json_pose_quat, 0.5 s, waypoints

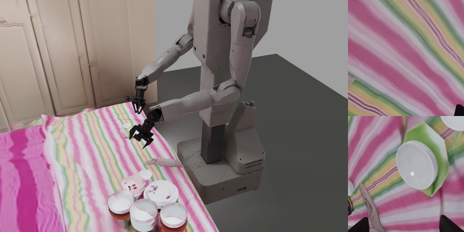R 482 -189 133, 34 58 -74, -48 -57 -67, 59. L 579 159 162, 48 -13 -87, 62 -65 44, 89. Base. Camera 891 1557 1315, -30 -77 -56, -93 36 0
{"right": {"position": [0.482, -0.189, 0.133], "rotation": [0.356, -0.882, 0.300, -0.074], "gripper": 0.059}, "left": {"position": [0.579, 0.159, 0.162], "rotation": [0.161, 0.885, 0.387, 0.203], "gripper": 0.089}, "base": [0.000, 0.000, 0.000]}

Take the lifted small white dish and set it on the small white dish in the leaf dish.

{"done": true}
